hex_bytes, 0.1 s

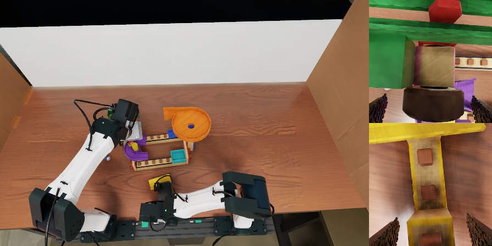R -71 925 236, -13 90 42, 95 0 30, 62. L -226 743 465, -14 83 54, 99 6 16, 76. Camera 964, 0 83 56, 100 0 0

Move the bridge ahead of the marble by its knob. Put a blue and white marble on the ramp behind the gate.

800800800800800800661800800800800800800416
